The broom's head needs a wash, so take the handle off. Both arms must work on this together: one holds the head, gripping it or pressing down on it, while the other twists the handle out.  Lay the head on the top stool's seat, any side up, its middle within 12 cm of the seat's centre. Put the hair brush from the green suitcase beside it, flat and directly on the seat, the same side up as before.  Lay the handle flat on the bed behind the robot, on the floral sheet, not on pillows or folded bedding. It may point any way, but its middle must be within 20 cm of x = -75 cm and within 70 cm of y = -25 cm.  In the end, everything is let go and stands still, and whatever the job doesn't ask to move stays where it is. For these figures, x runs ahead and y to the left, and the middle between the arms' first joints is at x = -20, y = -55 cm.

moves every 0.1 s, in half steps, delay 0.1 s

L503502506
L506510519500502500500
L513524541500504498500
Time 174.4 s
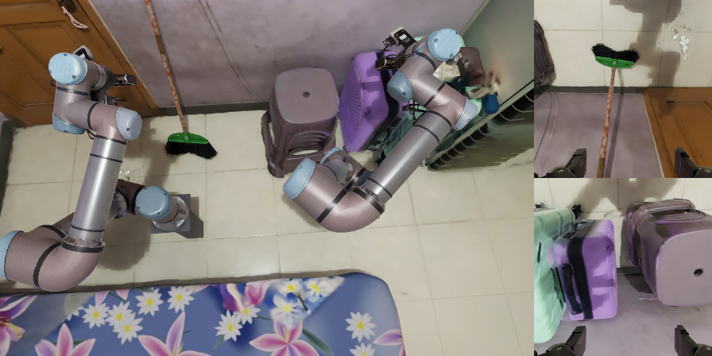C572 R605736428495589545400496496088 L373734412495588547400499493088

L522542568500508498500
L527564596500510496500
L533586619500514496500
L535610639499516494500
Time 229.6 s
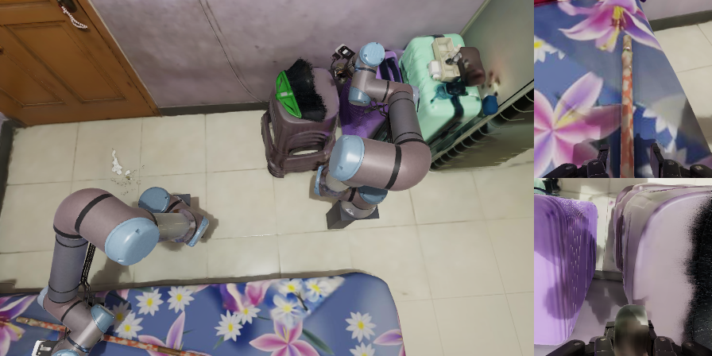C572 R573790455491592539403500476032 L323811205454588509518500598044

R433514473502478502490
R464510484500488500490
R481506492500494500490
R489506495
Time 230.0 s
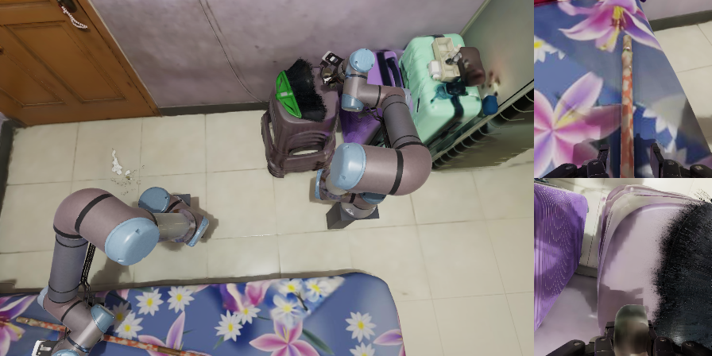C572 R565791452487591538406500467032 L323811205454588509518500598044

R494504497
R496504498
R498504498
R498504498
R498504498
R498504498
R498504498
R498504498
R500504498
hold
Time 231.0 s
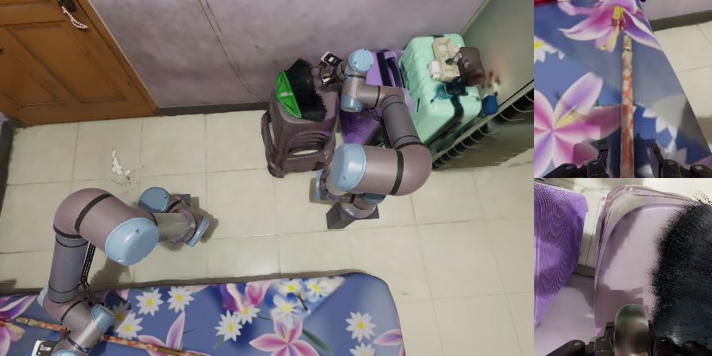C572 R564792452486591538406500466032 L323811205454588509518500598044

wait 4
R500512500
R500524500
R500536500
R500542500
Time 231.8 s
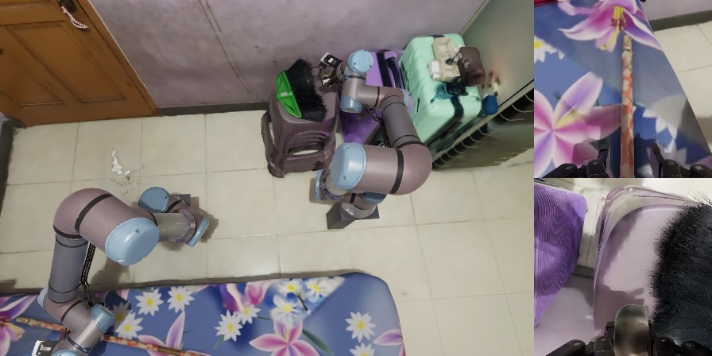C572 R564794452486591538406500466032 L323811205454588509518500598044

R500546500
R500548500
R500548500
R500542500
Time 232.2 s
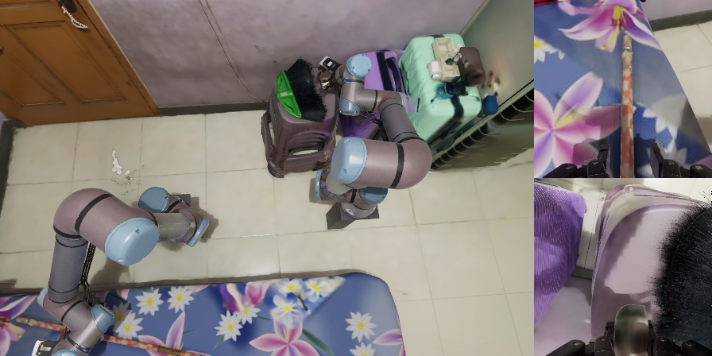C572 R564800452486591538406500466032 L323811205454588509518500598044

R500538500
R500534500
R500528500
R500524500
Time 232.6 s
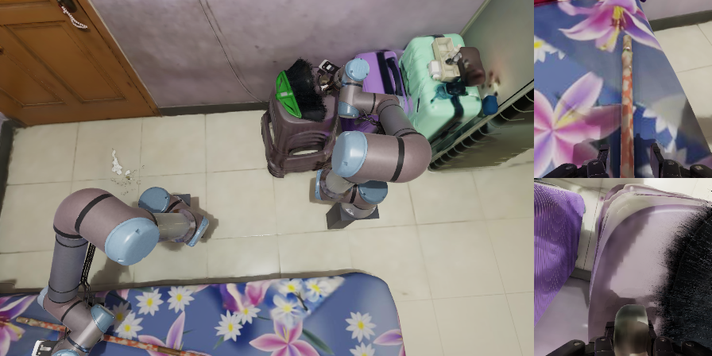C572 R564804452486591538406500466032 L323811205454588509518500598044

R500522500
R500520500
R500514500500500500516
R500510500500500500516
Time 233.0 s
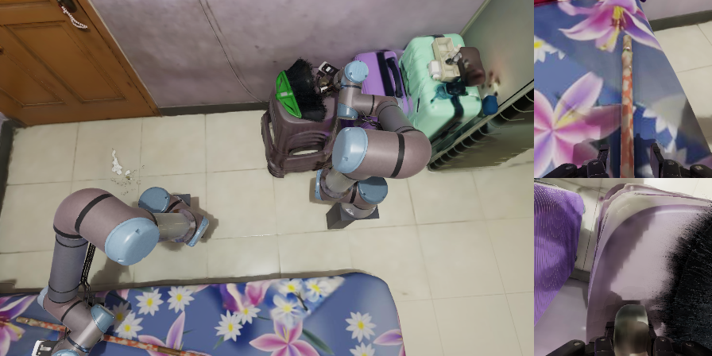C572 R564806452486591538406500466032 L323811205454588509518500598044

R500506500500500500516
R500502500500500500516
R500502500500500500510
hold
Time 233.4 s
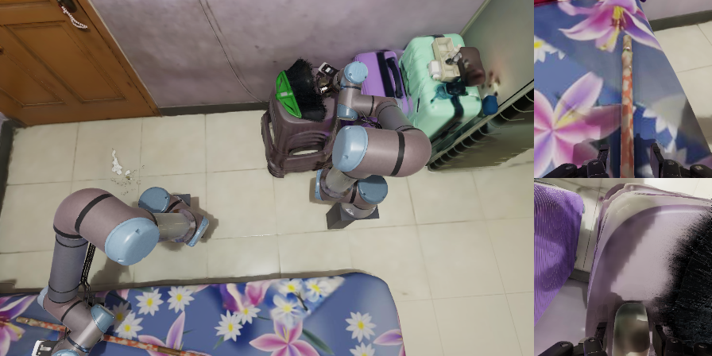C572 R564807452486591538406500466048 L323811205454588509518500598044

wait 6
R500488500
R500476500
R500464500
R500452502
R500448502
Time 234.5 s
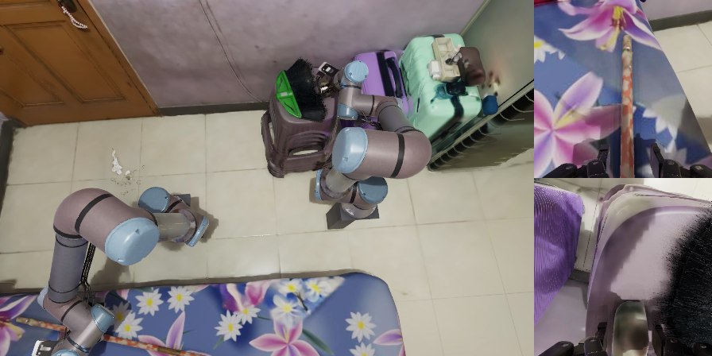C572 R564805451486592538406500466048 L323811205454588509518500598044

R500448502
R500448502
R500448502
R500448502
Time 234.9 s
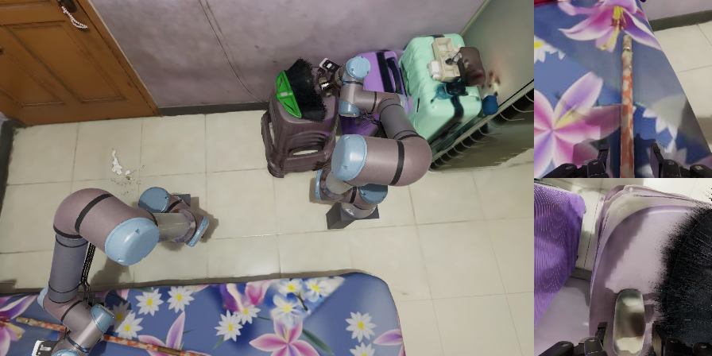C572 R564799452486592538406500466048 L323811205454588509518500598044

R500446502
R500446502
R500448502
R500460500
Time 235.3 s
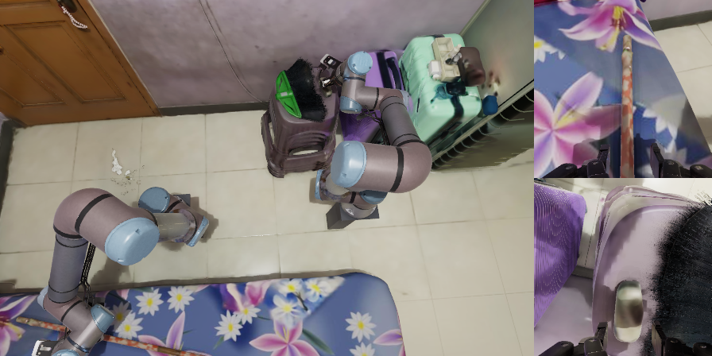C572 R564792452486592538406500466048 L323811205454588509518500598044

R500472500
R500482500
R500488502
R500492502
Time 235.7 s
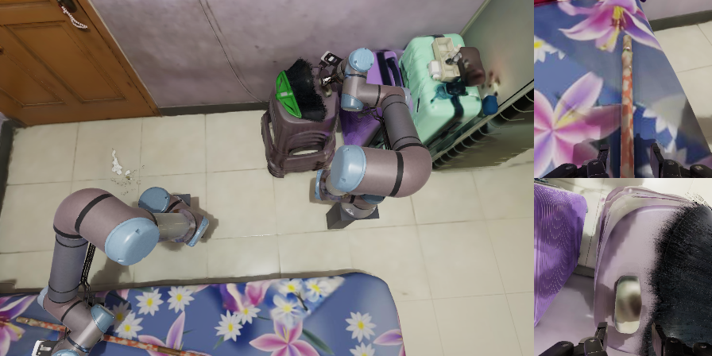C572 R564790452486591538406500466048 L323811205454588509518500598044

R500494502
hold
hold
hold
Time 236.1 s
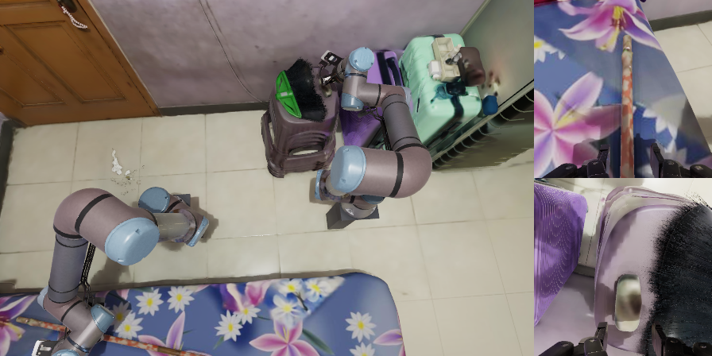C572 R564790452486591538406500466048 L323811205454588509518500598044

hold
hold
hold
hold
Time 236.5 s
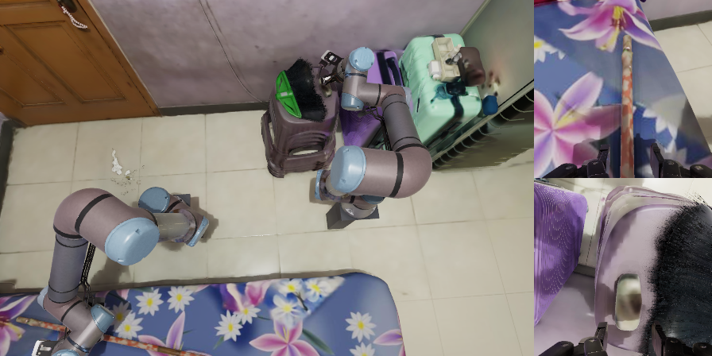C572 R564789452486591538406500466048 L323811205454588509518500598044

hold
hold
hold
hold
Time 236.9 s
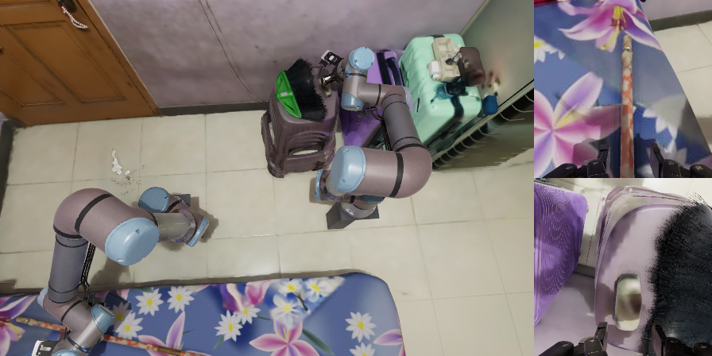C572 R564789452486591538406500466048 L323811205454588509518500598044

hold
hold
hold
hold
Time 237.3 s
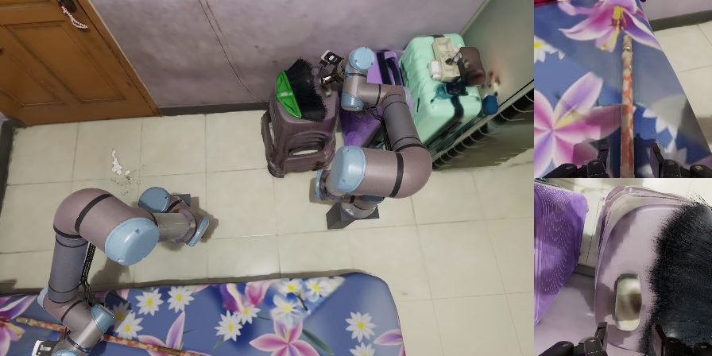C572 R564789452486591538406500466048 L323811205454588509518500598044

done
